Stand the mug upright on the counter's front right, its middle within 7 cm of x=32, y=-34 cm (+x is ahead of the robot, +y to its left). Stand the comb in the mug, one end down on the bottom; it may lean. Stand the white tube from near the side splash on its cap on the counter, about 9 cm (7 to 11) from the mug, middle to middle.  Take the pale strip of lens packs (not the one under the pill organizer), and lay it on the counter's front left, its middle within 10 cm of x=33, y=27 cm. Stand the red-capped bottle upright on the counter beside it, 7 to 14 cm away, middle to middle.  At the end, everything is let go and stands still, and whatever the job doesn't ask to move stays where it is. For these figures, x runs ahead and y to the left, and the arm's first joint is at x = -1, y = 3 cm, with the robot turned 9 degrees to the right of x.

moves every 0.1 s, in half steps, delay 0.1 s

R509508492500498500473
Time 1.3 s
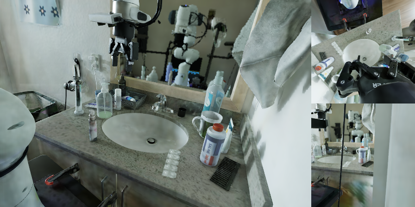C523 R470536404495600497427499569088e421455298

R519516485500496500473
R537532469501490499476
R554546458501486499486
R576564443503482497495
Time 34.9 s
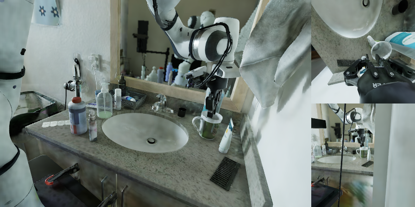C523 R566571400510599503557492582033e466467332

R491490514501496507500
R486488511501496507500
R484490510501496507500
R483492508501494507500
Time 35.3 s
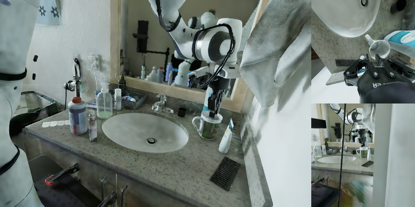C523 R567571401509600503557492582033e468469333

R486492508501496504500
R490494504
R493496501
R496498499
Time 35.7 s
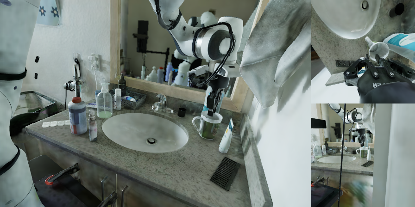C523 R566570402507600504556493583033e468469333

R497498497
R499498496
R499498496
R497498497
R497498497
R496498499
hold
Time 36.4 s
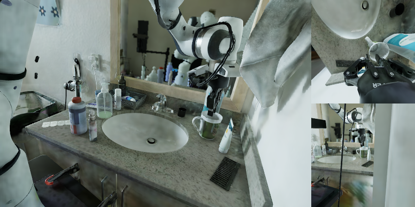C523 R566570402507600504555493583033e467469333

hold
R496502499
R496502499
R496502499
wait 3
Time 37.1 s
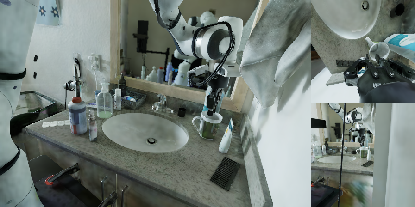C523 R566570402507600504555493583033e467468333

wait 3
R501514501
R500526503
R500544506
R503556509
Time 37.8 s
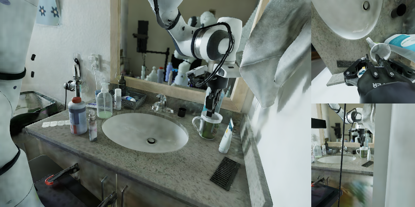C523 R564571401506600503555494583033e467468333

R506566511
R508570511
R511562511
R513552510
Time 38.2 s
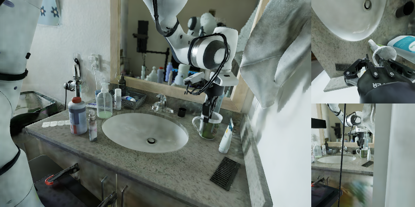C523 R563579401505600503555494583033e468469334

R514534509
R514520509
R515510507
R515508507
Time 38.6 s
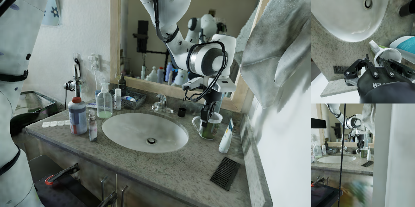C523 R563583401505600504555494583033e470471335

R515508507500502497466
R513508507500502497466
R511508506500502497470
R510506504499500499479
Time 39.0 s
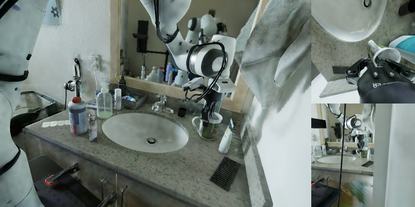C523 R563584402506600504555493583016e470471335

R507502501499500499488
R506502500497500500495
R504502499497500500495
R504502499497500500495
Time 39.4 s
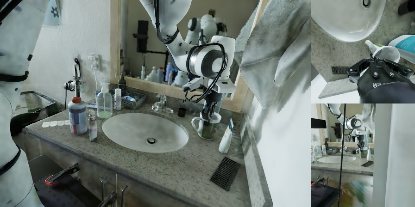C523 R564584403507600505556492583005e470471335

R501488499
R499474499
R486458497
R475440497
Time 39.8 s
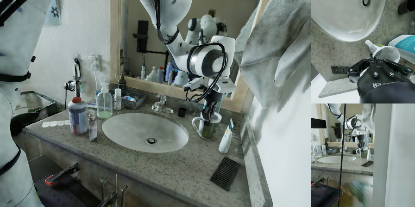C523 R564584403507600504556493583005e470471336

R470436498
R466432497
R472442494
R476454490
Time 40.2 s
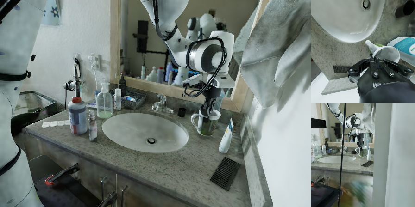C523 R563580404507600503556494583005e469470335

R479464487
R480470486
R480472486
R482472487
R483472489
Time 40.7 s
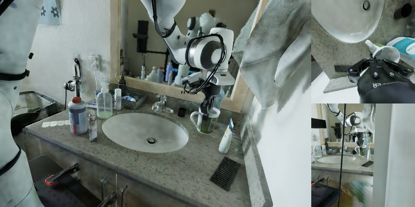C523 R562578404507600503556494583005e467469335

R487478490
R490486493
R496496496
hold
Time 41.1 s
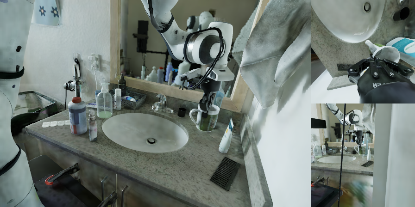C523 R560574402507600503555493583005e465467333

R503506503
R506506503
R507504504
R508504506
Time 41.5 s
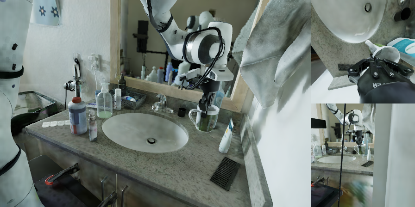C523 R559574402507600503556494583005e464467333

R507504507
R507504507
R506504509
R506502509
R507500507
R507498507
R506498509
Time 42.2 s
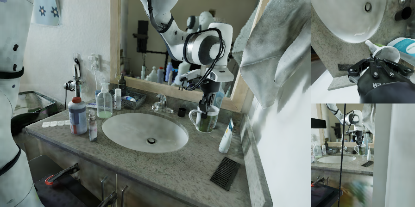C523 R559575402507600503556494583005e465467333

R503500506
R501500504
hold
hold
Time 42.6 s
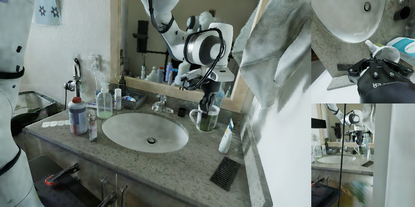C523 R560575403507600503556493583005e465467333

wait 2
R489494491
R478488483
R458480463
R438472443
R416466411
R401462387
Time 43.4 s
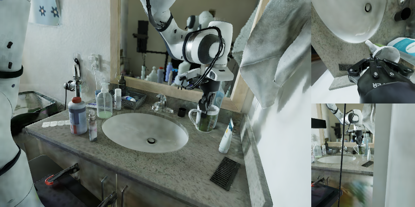C523 R557573400507600503556494582005e462465331

R397468360
R397476340
R409492329
R418504328501496499495
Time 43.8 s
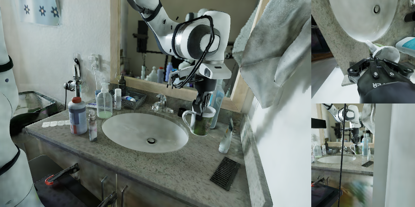C523 R548570383506600502556494582005e450459322

R432518348
R442526369
R454536413
R464544446
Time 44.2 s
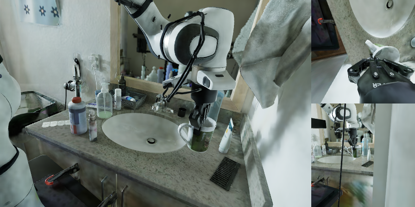C523 R541572362506600502556495583005e440455314

R472544474
R476540487
R483534491
R487532493
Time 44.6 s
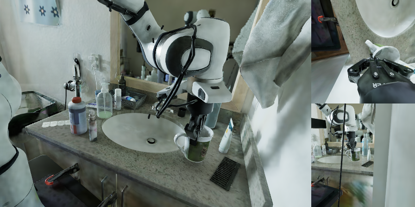C523 R539578358507600503556494583005e440455313

R489528494
R490528493
R490520493
R489512491
